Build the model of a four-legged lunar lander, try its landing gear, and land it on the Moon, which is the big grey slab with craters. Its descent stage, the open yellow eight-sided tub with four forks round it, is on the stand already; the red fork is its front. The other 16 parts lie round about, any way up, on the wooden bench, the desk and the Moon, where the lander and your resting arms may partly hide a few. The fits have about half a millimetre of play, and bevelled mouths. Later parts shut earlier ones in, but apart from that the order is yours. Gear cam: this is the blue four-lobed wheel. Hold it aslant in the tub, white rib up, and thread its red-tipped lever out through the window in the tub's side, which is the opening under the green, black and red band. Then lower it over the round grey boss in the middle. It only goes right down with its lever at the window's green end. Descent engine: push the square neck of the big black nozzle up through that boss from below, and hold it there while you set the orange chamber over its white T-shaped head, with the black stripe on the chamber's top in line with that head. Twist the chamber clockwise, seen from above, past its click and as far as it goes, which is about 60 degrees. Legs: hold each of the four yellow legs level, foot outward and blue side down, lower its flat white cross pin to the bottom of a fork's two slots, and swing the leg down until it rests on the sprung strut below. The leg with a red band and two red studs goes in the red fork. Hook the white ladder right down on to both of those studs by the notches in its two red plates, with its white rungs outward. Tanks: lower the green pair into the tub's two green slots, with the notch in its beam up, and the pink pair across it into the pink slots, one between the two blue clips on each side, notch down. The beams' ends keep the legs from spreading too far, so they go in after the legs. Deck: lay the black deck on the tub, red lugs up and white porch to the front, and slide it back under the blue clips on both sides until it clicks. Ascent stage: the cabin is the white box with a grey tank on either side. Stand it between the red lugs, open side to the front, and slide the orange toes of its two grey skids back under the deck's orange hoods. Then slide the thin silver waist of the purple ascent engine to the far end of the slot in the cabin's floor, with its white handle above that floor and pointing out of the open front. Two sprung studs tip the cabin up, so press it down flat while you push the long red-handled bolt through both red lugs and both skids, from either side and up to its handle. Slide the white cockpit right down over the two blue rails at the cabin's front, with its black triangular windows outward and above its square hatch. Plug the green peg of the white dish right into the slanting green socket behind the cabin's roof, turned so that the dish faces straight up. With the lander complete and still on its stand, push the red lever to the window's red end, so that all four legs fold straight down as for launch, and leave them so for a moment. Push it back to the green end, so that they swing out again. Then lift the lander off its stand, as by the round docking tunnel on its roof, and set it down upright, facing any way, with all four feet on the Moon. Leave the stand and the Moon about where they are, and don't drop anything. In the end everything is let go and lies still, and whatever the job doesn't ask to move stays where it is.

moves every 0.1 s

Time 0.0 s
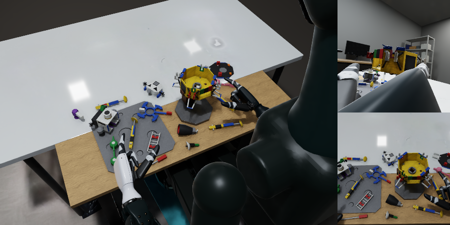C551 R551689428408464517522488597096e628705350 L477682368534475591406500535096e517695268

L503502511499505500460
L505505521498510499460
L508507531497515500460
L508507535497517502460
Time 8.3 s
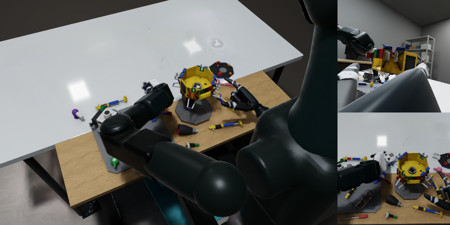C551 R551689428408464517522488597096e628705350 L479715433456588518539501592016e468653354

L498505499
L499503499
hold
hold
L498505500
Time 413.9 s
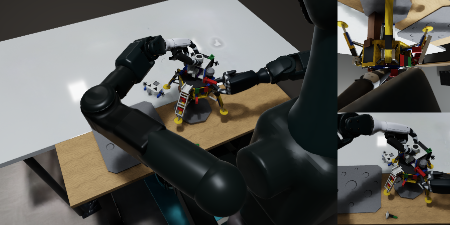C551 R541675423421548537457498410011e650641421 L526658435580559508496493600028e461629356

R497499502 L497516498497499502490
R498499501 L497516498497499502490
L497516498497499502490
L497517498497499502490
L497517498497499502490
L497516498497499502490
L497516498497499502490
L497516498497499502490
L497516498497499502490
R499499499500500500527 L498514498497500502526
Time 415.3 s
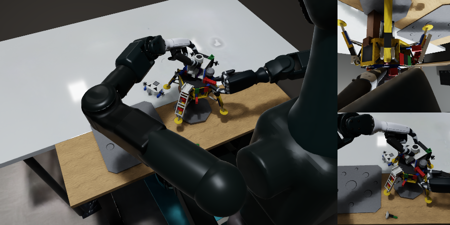C551 R540675423420548537457498410024e650641421 L526659436580560508495494600041e462629357

R508500497500501499500 L498500499
R513496494 L496498498
R518493492 L495496497
R521492492 L491493498
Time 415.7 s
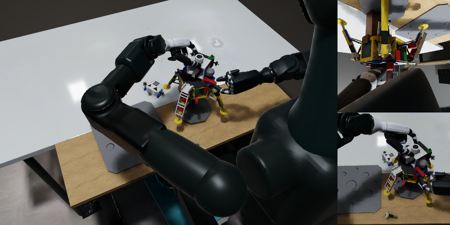C551 R543672420420547536458498409024e653639420 L525659435579561506496495600041e461628357

R521493493 L488491499
R519495494 L488489500
R514498497 L493492500
R509501500 L494492500
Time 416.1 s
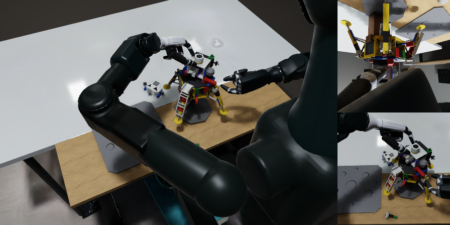C551 R548669418420547537457498410024e657636418 L521657435579561506496496600041e460626356

R505503501 L494491499
R504503501 L493490499
R503503500 L493490500
R503502500 L493491500
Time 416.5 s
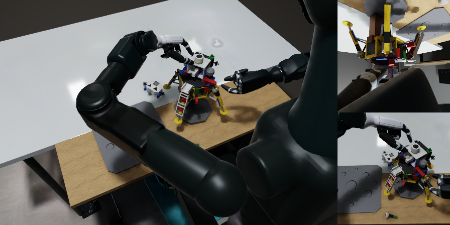C551 R548669418420547537457498410024e658636418 L519655435579561506496496600041e460625355

R502502500 L493491500
R502502500 L494491500
L496493500
L499494499
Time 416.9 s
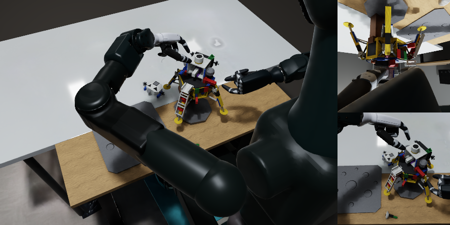C551 R549669418420548537456498410024e658636417 L517654435579561506495496600041e459624355

L500496499
L500496499
L500496500
L500496499
L500497499
hold
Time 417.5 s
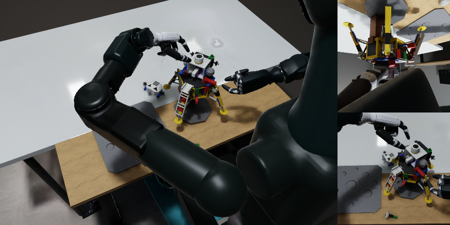C551 R549669418420548537456498410024e658636417 L517653435579561506495496600041e459624355

hold
hold
hold
L493509502501497502484
L485519504503494503484
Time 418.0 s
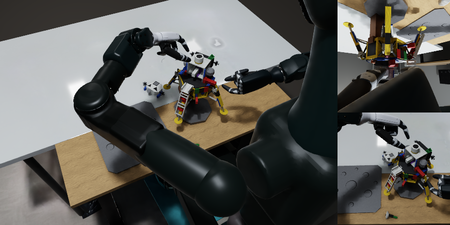C551 R549669418420548537456498410024e658636417 L516653436578561509494493600036e459625354

L477526508504491503492
L473533508503489502500
L478528506502490501500
L479528504502490500500
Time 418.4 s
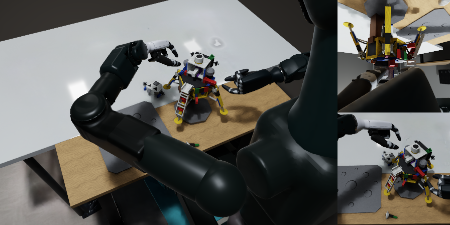C551 R549669418420548537456498410024e658636417 L507662439575562522481487597031e456630350

L477529506503488500500
L475532506502487501500
L475533506500487500500
L475533507499486499500
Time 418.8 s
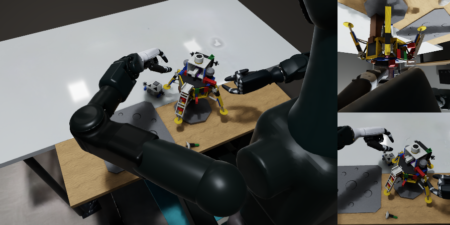C551 R549669418420548537456498410025e658636417 L498671442570561537465484592031e455636347

L478530506499487499500
L477530505498487500500
L478531506497486499500
L481527505497488499500
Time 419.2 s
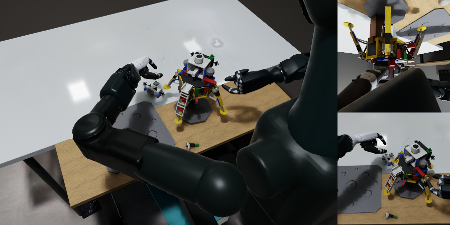C551 R549669418420548537456498410025e658636417 L489681445563562547449487585031e456642345

L480529504496488499500
L478529506496486498500
L482525505496489498500
L483527504495489498500
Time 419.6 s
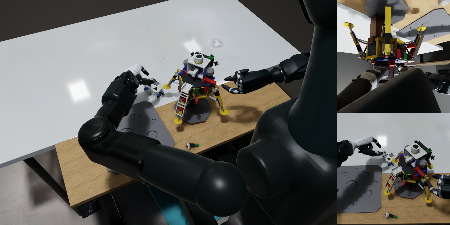C551 R549669418420548537456498410025e658636417 L482691447556563553436492577031e458646346

L480528506494486498500
L485523505495489498500
L488525504494491498500
L486528505493490498500
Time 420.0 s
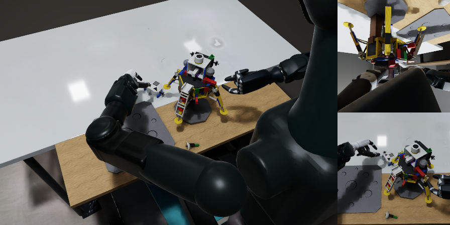C551 R549669418420548537456498410025e658636417 L475699449549566557425499566031e462649349

L486527504493490498500
L496524504495494498500e512502513
L501521505497496499500e512501513
L502517506498498501500
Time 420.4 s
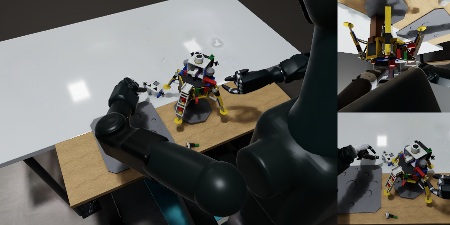C551 R549669418420548537456498410025e658636417 L472708450546568556420506559031e466651353

L503513506498498500500
L502508503
L503507503
L504507503
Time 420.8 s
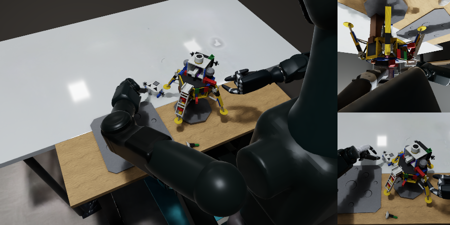C551 R549669418420548537456498410025e658636417 L473711452546569557419507558031e469652356

L505508503
L506508503
L505509503e506498507
L503507502e504497506
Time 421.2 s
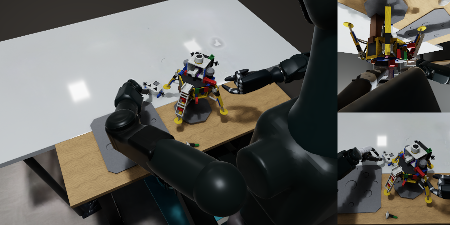C551 R549669418420548537456498410025e658636417 L475714453547568556419508558031e471652357

L500504501
hold
hold
hold
hold
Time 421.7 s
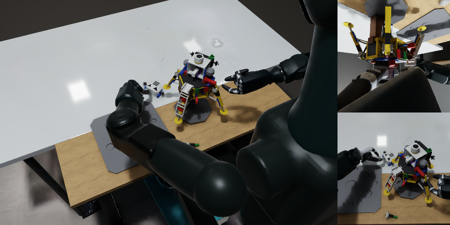C551 R549669418420548537456498410025e658636417 L475714453546569556419507558031e472652358

L502503503
L505506505
L508508506
L509508506
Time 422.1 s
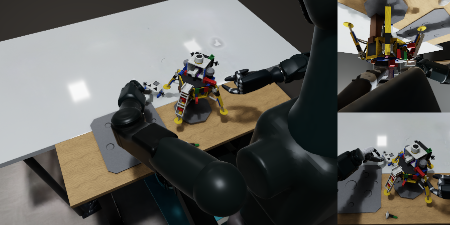C551 R549669418420548537456498410025e658636417 L476716455546569556419507558031e475653360

L505506503
L504505502
L503505503
L503505503
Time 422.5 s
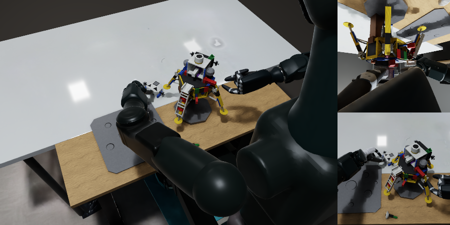C551 R549669418420548537456498410025e658636417 L478718456546568557418507557031e478654362

L504505503
L505506503
L505505502
L504503501
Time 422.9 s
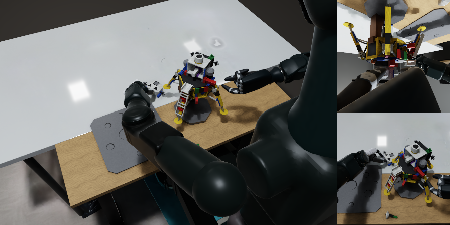C551 R549669418420548537456498410025e658636417 L479719457546568557418507557031e481655363

L502502500
hold
hold
hold
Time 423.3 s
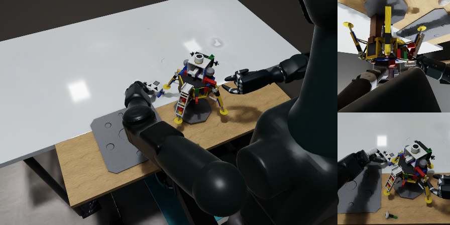C551 R549669418420548537456498410025e658636417 L479720457546568557418507557031e481655364

L501501499500501500472
L500500499500501500472
L499501499500501500491
L500501499500500500491
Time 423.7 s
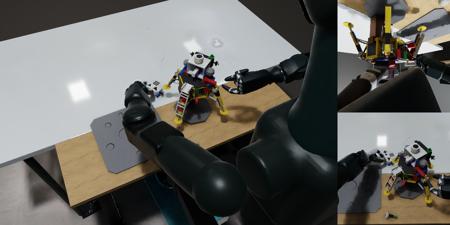C551 R549669418420548537456498410025e658636417 L479720457546568556419507559015e481655364

L499501499500500500491
hold
hold
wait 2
L499497498
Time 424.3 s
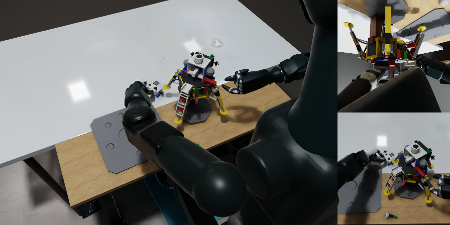C551 R549669418420548537456498410025e658636417 L480719457547568556419507559015e481655363

L498495495499499501491
L496490495
L495484497
L494482497
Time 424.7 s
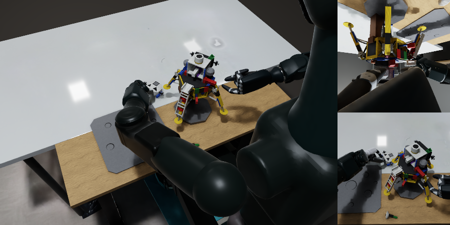C551 R549669418420548537456498410025e658636417 L479718455546570555419507558015e477654361

L494481497
L496486499
L497492500
L499496501
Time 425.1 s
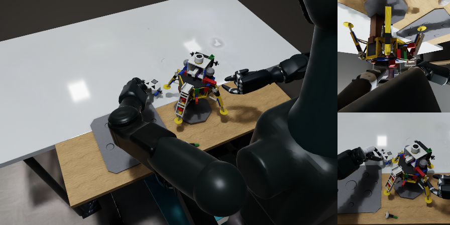C551 R549669418420548537456498410025e658636417 L478713454545570555419506559015e473651359

L500498501
L499498501
L499498501
L499498501
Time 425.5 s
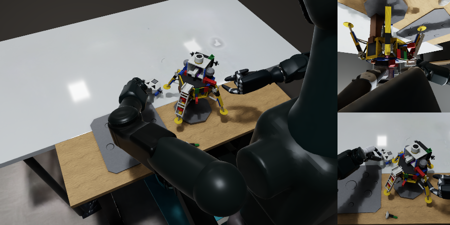C551 R549669418420548537456498410025e658636417 L478713454545570555419506558015e473651359

hold
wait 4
R498501496494502505496 L491494504505502505491
R497503493489505510500 L483488507508505510491
R499509491486508511500 L477485507509506514491
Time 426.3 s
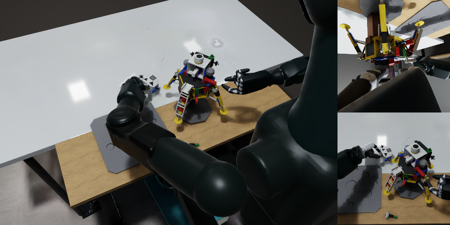C551 R548669418419544538452488413025e659639416 L475709457542569559421495561015e471650358

R499513490485508510500 L475485506509505516491
R498514488484508509500 L477483506510505516491
R496513488484509509500 L481482505509507515491
R495514487483509508500 L486479504509508515491
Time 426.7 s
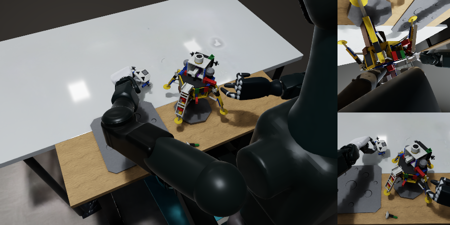C551 R548673416418541541445466424025e659650412 L466702459532568566430470565015e468648357

R494515486483508508500e496542482 L489476505509508515491
R494514487483508507500e496544478 L493473506509509515491
R495517487482509507500 L495470507509509514491
R495518487482510506500 L497467507509509514491
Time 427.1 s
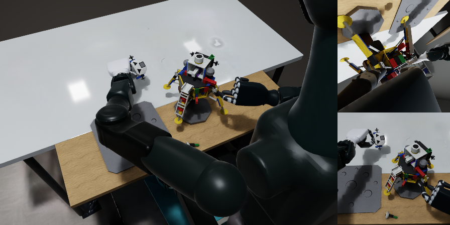C551 R546677413420541544440447440025e657664406 L463691462527564572445449566015e465644356

R494515489482510506500 L498465507510509514491
R494511489483509506500 L502463506509510514491
R494510490483509506500e490539470 L503463505509510514491
R494511490483510505500e489540467 L505462505509510515491
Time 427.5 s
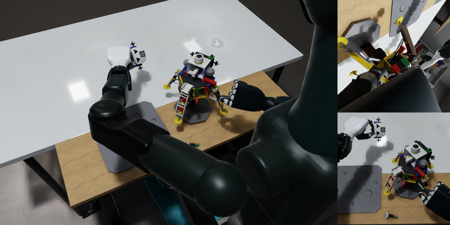C551 R545680412423544547438432462025e654676398 L464677464525559577465432564015e462639355

R494516487481510504500 L506462504509510515491
R493516486481509503500 L510462502509511514491
R492511489482509504500 L510462501509511513491
R493505491489505504500e488522475 L506477500505506508491
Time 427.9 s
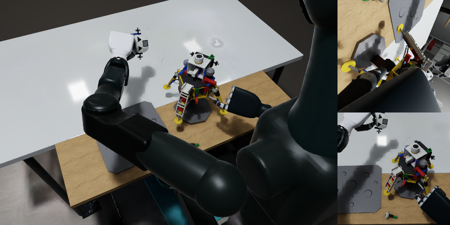C551 R543686409428551546437424486025e649686390 L468663465525554580486420558015e460632354

R493505492489505503500e487522473 L507478499505506509491
R495511492485507502500 L512473497506509512491
R494513490482508502500 L514466496508511514491
R493511491482509503500 L514462495509511514491
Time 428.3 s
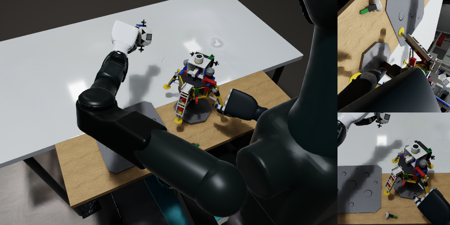C551 R542690407432559543438422507025e643693381 L472652464527550582506414551015e458626353

R492509492482509503500e477520472 L515465493508511514491
R492509492482508503500e476519471 L517467491507512514491
R491510490482508503500 L517468490507512514491
R491511489482508502500 L517469489507511514491e494485492
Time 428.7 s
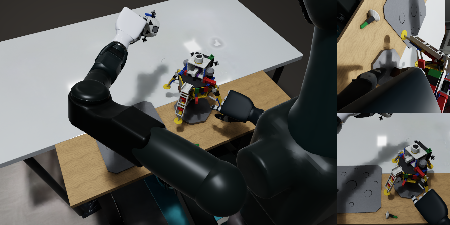C551 R541695406436567537442426533025e635699373 L479640460531547583530413538015e456619351

R490512489481507502500 L517472486507511514491e494486491
R490511490481507502500 L517473485507511513491
R490511490482507501500e471511473 L517474483506512513491
R489510489482506501500e469510470 L518475482506512514491
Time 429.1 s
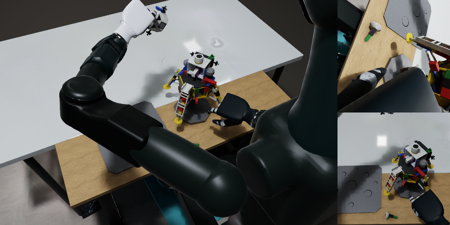C551 R539699404438574527447436555025e626703366 L487630454536545582551417523015e454613348

R487512485481505502500 L517479481506512514491
R487512484481505502500 L517482479505512514491
R488513487481506501500 L516486478504512515491
R488512488480506501500e468503476 L516487477504512515491
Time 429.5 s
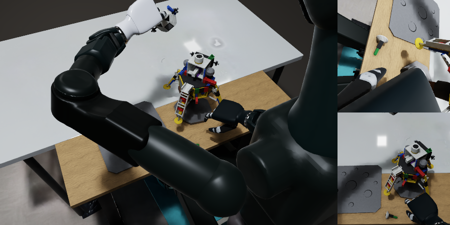C551 R536705399440579512452452574025e617705359 L494624446541547578569428507015e453605344

R485511489481505501500e467501476 L515491477503511515491
R481511485481504502500 L515494476503511515491
R476510482482502503500 L515499476502512515491
R475509484483501503500 L514502477501512515491
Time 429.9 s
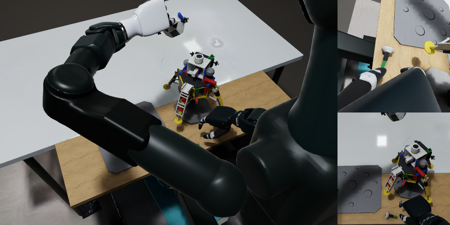C551 R530710394439579495456472585025e607705353 L500622436544552573582443492015e453599341

R480509487488500501500 L514506478500511516491
R486510491494500499500 L515508479500511516491
R495513495497500498500 L517512481500511516491
R501517498497501496500 L517515483500511516491
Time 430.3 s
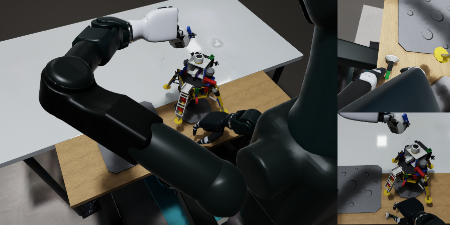C551 R526715392440579488456480587025e603704352 L506626428542561567590462478015e454593340

R503512500498501497500 L519520485500512516491
R501505500 L520522488500512516491
L522525490500512516491
L520523491500511514491
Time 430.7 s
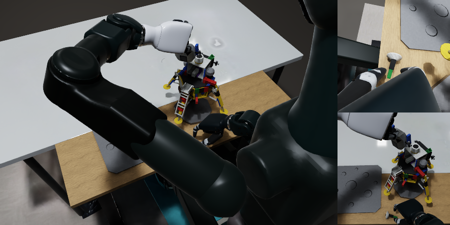C551 R527717391442580487456482588025e603704351 L513635423538570561592482464015e457590343

Re497500495 L514515495500507509491
Re497500495 L510514499500504506491
L507516501500503505491
L505517502500503505491
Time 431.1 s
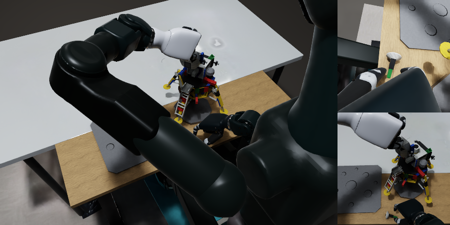C551 R527717391441580487457482588025e603704351 L517639422536572559590490457015e459589346

L505515502500503504491e508497509
L503512502500502503491e507496508
L502510503
L502506505
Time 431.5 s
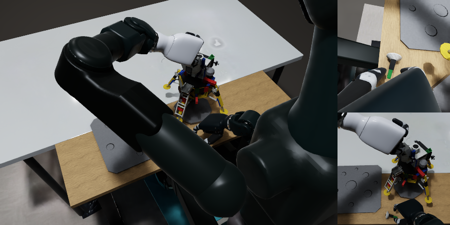C551 R527717391441580487456482588025e603704351 L519644422536574557589492455015e461589349

L502507506
L501509506
L500508505
L499506503
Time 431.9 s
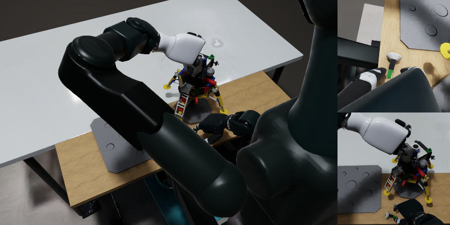C551 R527717391441580487456482588025e603704350 L520645424536574557589492454015e462590350

L498504502
L498504502
L498504502
L498504502
L499502501
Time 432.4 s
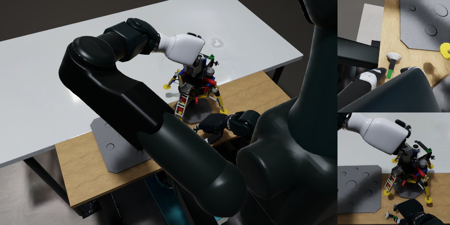C551 R527717391441580487456482588025e603704350 L520645424536574557589492455015e462590351

hold
hold
hold
L501501502499499501491
L504502504499500502491
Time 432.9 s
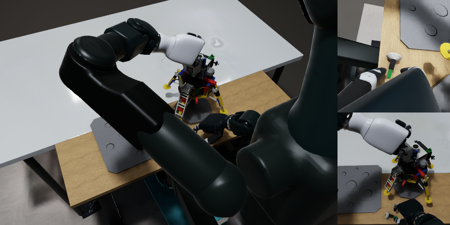C551 R527717391441580487456482588025e603704350 L520646425535574558589493455015e462590351

L505503504
L506504503499500500491
L504503502
L502501501
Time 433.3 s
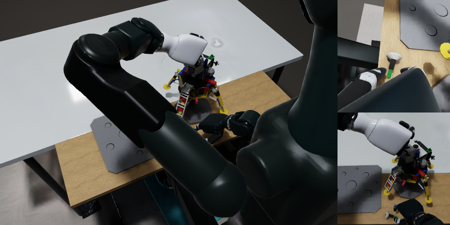C551 R527717391441580487456482588025e603704350 L521647426534575557589494455015e464591353

hold
hold
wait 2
L501499500
L503497501499501499491
